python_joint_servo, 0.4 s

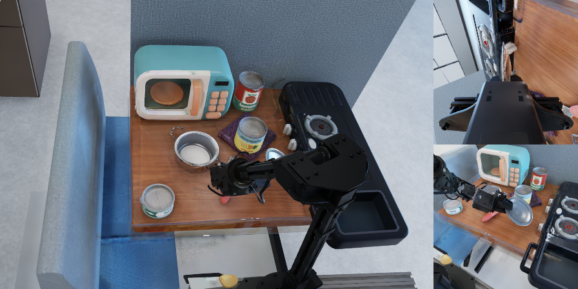R joints 26 5 49 -74 65 -114, 262 -30 91, 40 -78 -47, -1 52 -86, 11. Camera -210 242 743, 63 -19 -76, -10 -98 17
arm.servo_j([0.455, 0.080, 0.864, -1.299, 1.134, -1.982])
arm.gripper.move(0.011)

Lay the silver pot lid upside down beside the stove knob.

arm.servo_j([0.456, 0.247, 0.937, -1.482, 1.067, -1.934])
arm.gripper.move(0.000)
